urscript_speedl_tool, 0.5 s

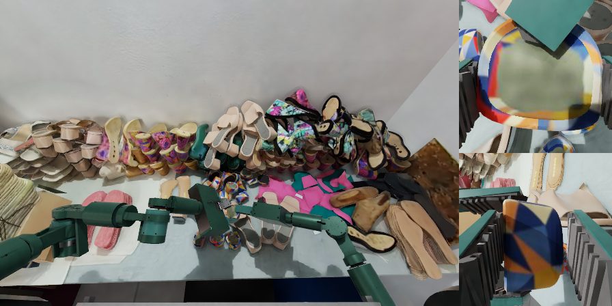R 43 653 277, -84 42 34, 49 86 16, 32. L 3 654 268, 57 78 24, 37 2 -93, 58. Base. Camera 836, 0 77 64, 100 0 0

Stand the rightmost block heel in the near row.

speedl(in_tool([0.003, -0.004, 0.000, 0.01, 0.01, 0.00]), a=5) # right
rq_move(97) # right
speedl(in_tool([0.001, 0.001, 0.000, 0.00, 0.00, 0.00]), a=5) # left
rq_move(88) # left
set_base([0.000, 0.000, 0.000])
